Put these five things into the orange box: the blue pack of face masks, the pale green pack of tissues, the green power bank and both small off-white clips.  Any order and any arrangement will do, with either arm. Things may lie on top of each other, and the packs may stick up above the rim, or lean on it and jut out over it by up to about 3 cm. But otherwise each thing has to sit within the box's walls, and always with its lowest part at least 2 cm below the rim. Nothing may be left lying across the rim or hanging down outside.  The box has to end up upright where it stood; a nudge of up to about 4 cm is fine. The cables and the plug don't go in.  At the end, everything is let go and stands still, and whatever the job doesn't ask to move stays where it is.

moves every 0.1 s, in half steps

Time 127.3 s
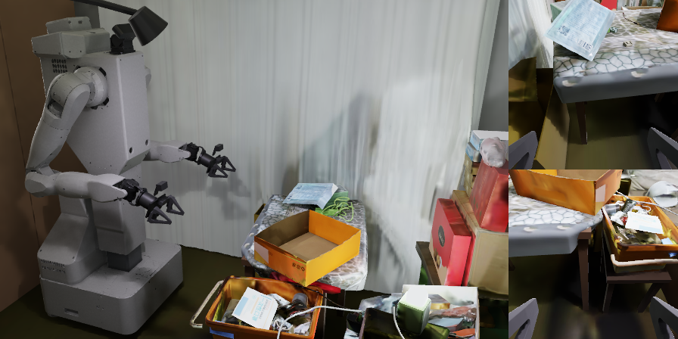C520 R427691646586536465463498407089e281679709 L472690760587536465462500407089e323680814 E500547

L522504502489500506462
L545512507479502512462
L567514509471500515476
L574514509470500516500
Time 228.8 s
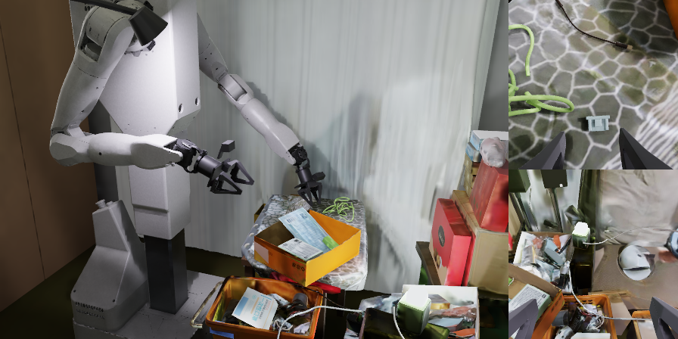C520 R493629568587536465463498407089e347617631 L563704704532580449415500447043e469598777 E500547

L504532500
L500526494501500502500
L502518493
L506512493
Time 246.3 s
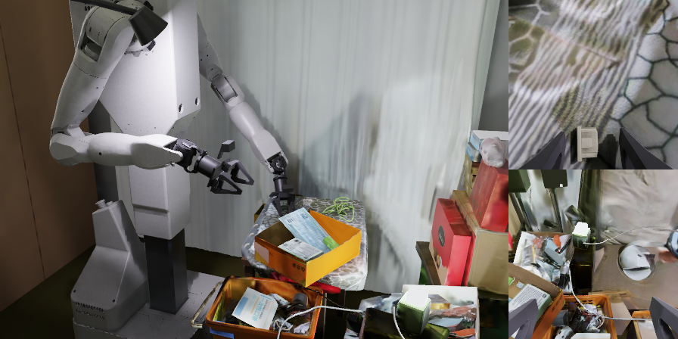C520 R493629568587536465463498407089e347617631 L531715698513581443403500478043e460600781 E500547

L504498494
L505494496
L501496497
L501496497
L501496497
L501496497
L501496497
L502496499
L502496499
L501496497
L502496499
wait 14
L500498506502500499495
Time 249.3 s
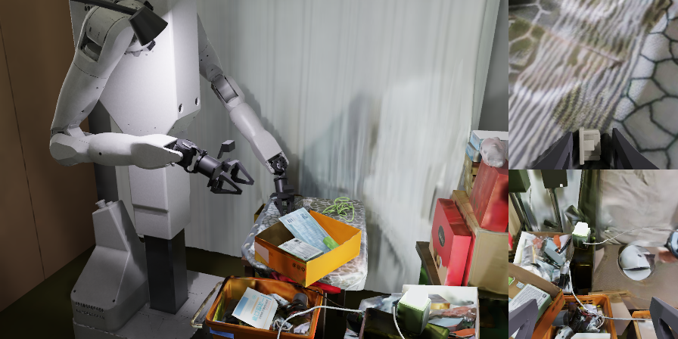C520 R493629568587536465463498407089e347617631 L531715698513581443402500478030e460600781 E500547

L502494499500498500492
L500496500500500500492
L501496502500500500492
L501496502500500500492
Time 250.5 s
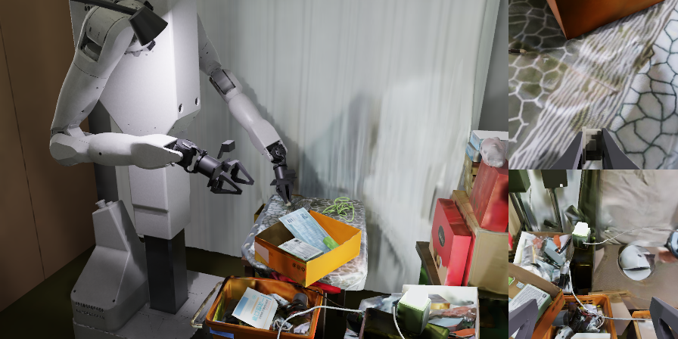C520 R493629568587536465463498407089e347617631 L533696696520575437405500470015e458593790 E500547

L496384495488486496500
L501422468493486498500
L508458446496488501500
L515474432498488501500
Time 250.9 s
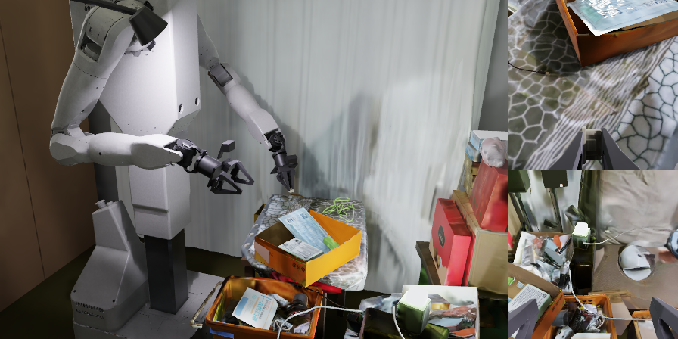C520 R493629568587536465464498407089e347617631 L535683692527573437408500460015e456588794 E500547

L511476443496494500500
L514484439496496500500
L522496438500492500500e500544453
L532498431502490499500e502550442
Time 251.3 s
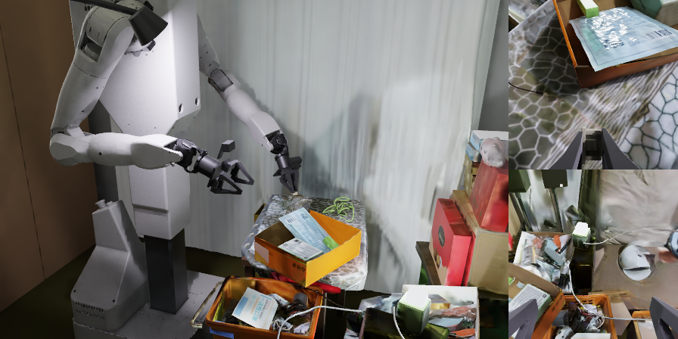C520 R493629568587536465464498407089e347617631 L539682681530572438410500456015e457595788 E500547

L513496433497494499500
L514496435497494499500
L521500437500492500500
L527502430501490502500
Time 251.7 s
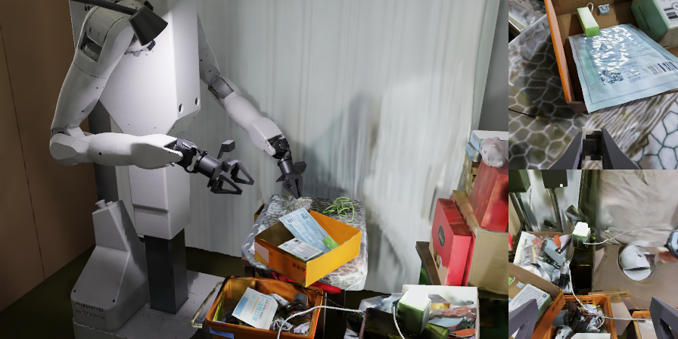C520 R493629568587536465464498407089e347617631 L542683671533572439412500452015e457602779 E500547

L521492437497492499500
L518492434497494499500
L520498435500492500500
L525502429503490501500
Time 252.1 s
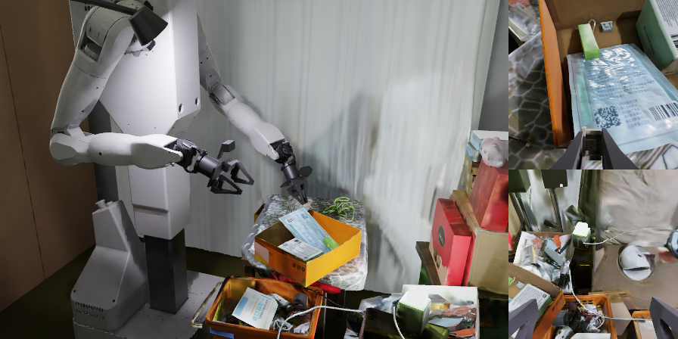C520 R493629568587536465464498407089e347617631 L547683658537573442416500446015e459609768 E500547

L519492437
L516492434497496499500
L520498435500492500500
L526504433503490501500
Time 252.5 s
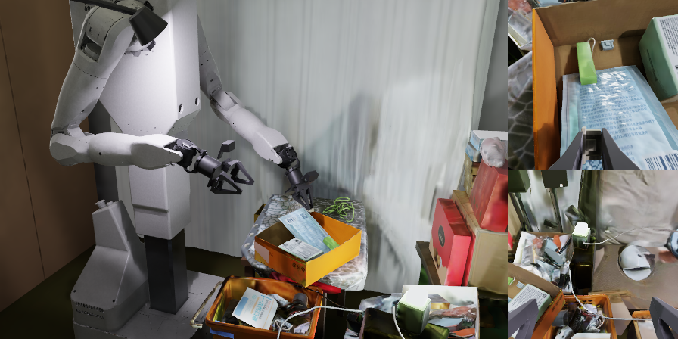C520 R493629568587536465464498407089e347617631 L551684646540573444418500442015e461614756 E500547

L516494439
L516490434497496499500
L523498436500492500500
L528504432503490501500
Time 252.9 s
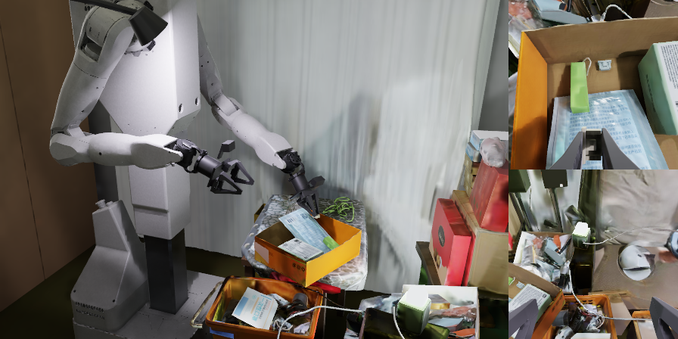C520 R493629568587536465464498407089e347617631 L555685635542573446421500439015e464617744 E500547

L516492439500494500500
L514498435500494500500
L519516437503492503500
L526528437506492504500
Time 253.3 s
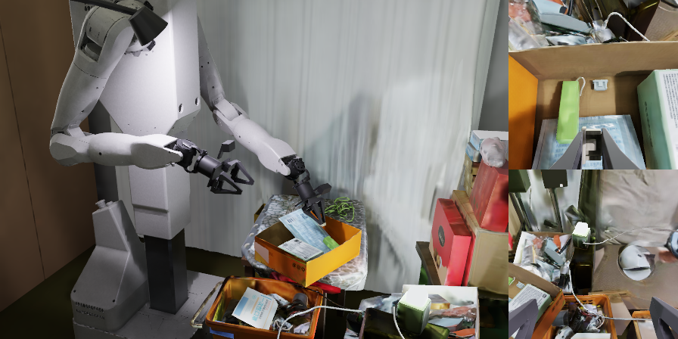C520 R493629568587536465464498407089e347617631 L559688624544574449424500435015e466619731 E500547

L513508444
L511522460506498504500
L511550479512498508500
L515568488515498511500
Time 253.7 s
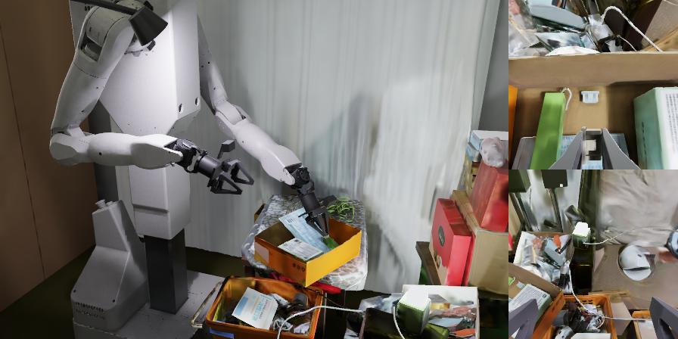C520 R493629568587536465464498407089e347617631 L561696617541579454425500434015e469619719 E500547

L510544488509498507500
L509530484507500506500
L504530483507500506500
L504530488507500506500
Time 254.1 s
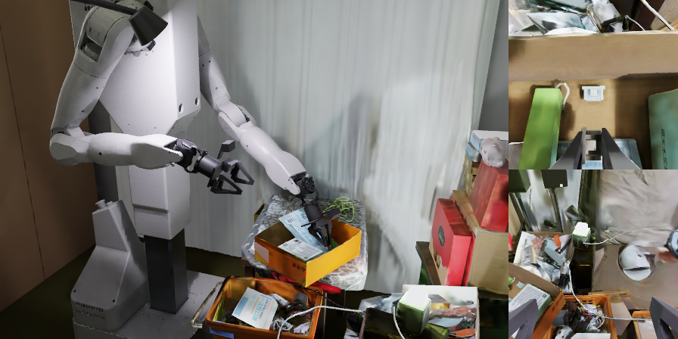C520 R493629568587536465464498407089e347617631 L562705615537583459426500433015e473617711 E500547

L505522492504500505500
L504518492503500503500
L504514494503500503500
L501510491
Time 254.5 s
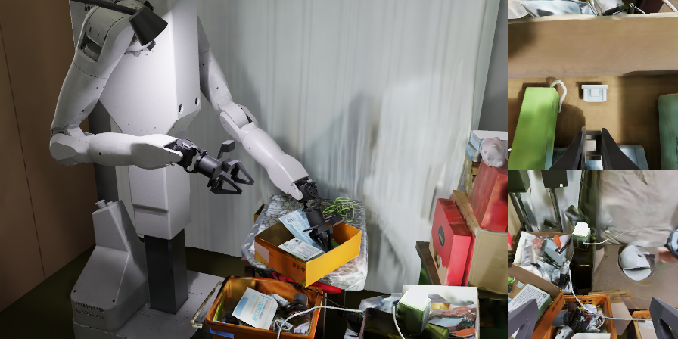C520 R493629568587536465464498407089e347617631 L563709615535585461426500433015e475616706 E500547

L501508491503500501500
L502508493503500501500
L500510494503500503500
L500504494
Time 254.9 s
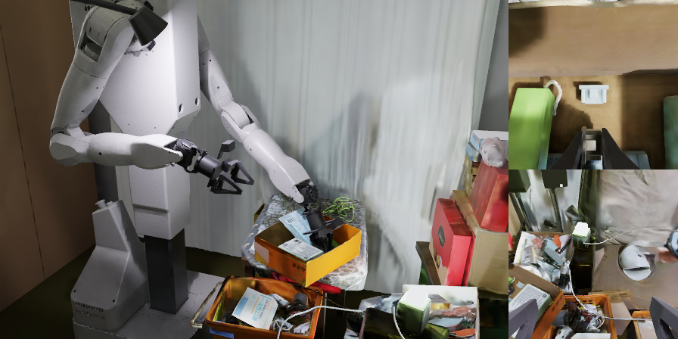C520 R493629568587536465464498407089e347617631 L563712614534587463426500433015e476615703 E500547

L502498495
L500496496
L499498498
L499496496
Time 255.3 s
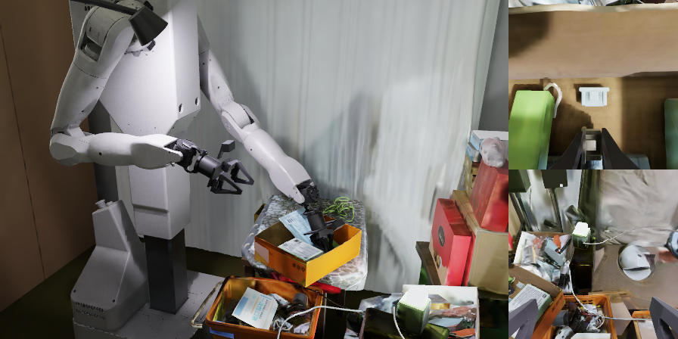C520 R493629568587536465464498407089e347617631 L563712614533587463426500433015e476614702 E500547

L499496496
L499496496
L499496496
L499496498
L499496498
L499496498
L499496498
L499496498
L500496500
L499496498
L500496500
L500496500
L500496500
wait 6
L500498500500500500520
L500496500500500500520
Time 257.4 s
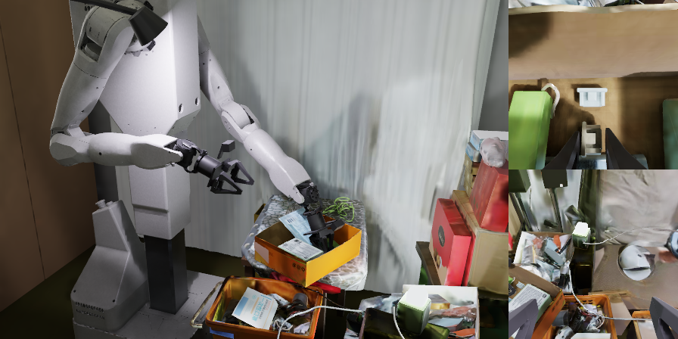C520 R493629568587536465464498407089e347617631 L563712614533587463426500433021e476614701 E500547

L500496500500500500513
hold
hold
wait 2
L497472503496500495500
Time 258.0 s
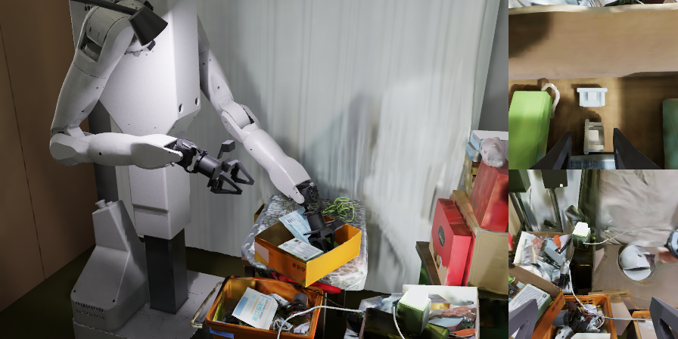C520 R493629568587536465464498407089e347617631 L563712614533587463426500433033e476614701 E500547

L496448506491500493500
L489416511485502489500
L489406534486498484500
L484400553485498482500
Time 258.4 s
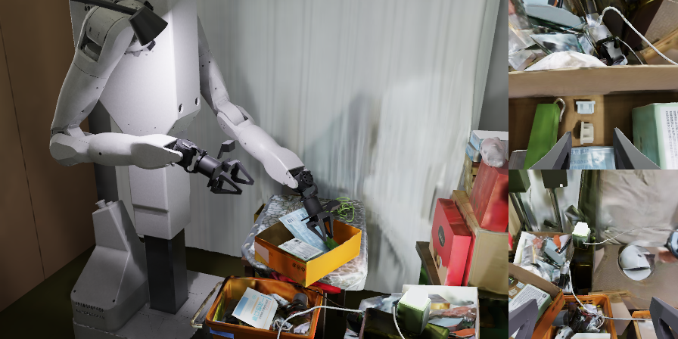C520 R493629568587536465463498407089e347617631 L562693613542578453425500434033e470618717 E500547

L473402555484502485500
L463416573488504490500
L464430597491504493500
L461444613495504493500
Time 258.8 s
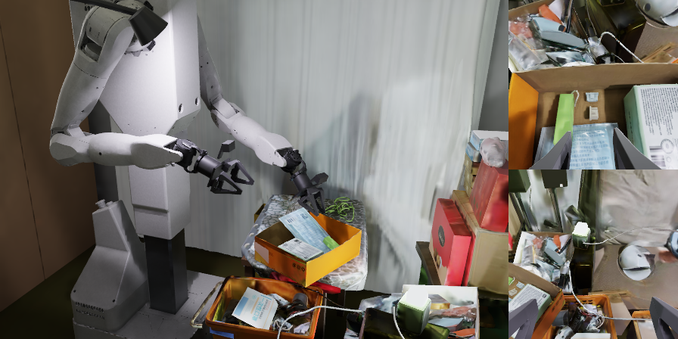C520 R493629568587536465463498407089e347617631 L555675625546569444423500436033e463619738 E500547

L458450616498506494500
L472474573
L488492530
hold
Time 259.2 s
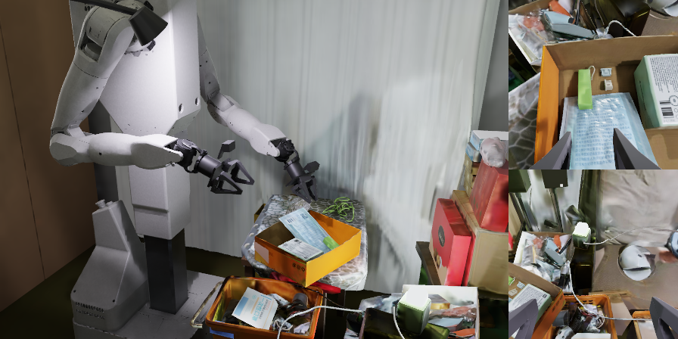C520 R493629568587536465464498407089e347617631 L551672640547569445422502437033e458616753 E500547

L500490494
L500492494
L501494497
L502494499
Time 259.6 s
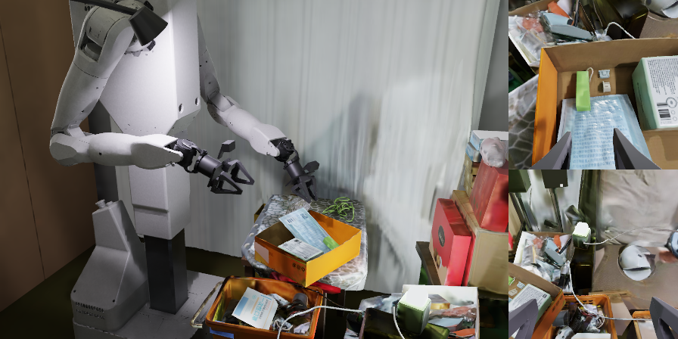C520 R493629568587536465464498407089e347617631 L551672639546569444422501437033e458616753 E500547

L502496499
L502496499
L502496499
L502494499
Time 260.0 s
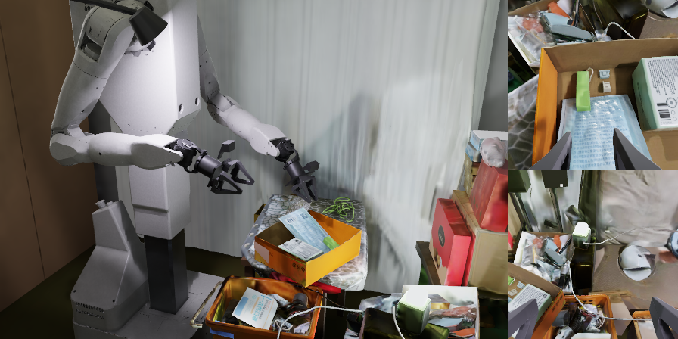C520 R493629568587536465464498407089e347617631 L551672639546569444422501437033e458616753 E500547

L502494499
L502496499
hold
L500496500
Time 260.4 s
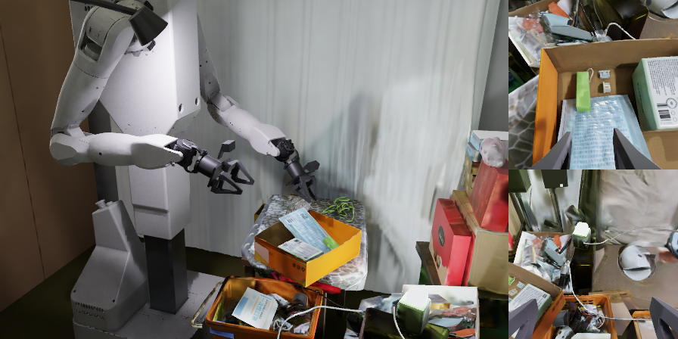C520 R493629568587536465464498407089e347617631 L551671639547569444422501437033e458616753 E500547

L500496500
hold
hold
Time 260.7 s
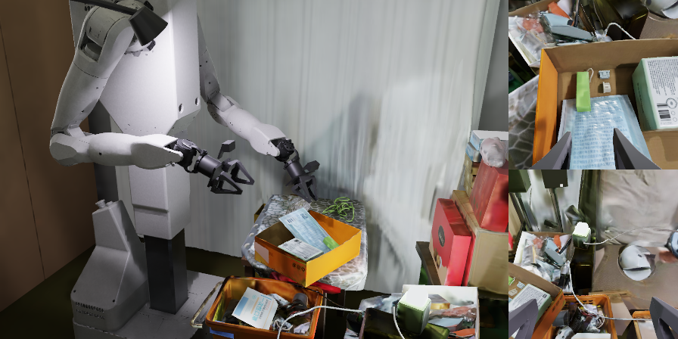C520 R493629568587536465464498407089e347617631 L551671639547569444422501437033e458616753 E500547

hold
hold
hold
L500496500
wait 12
done
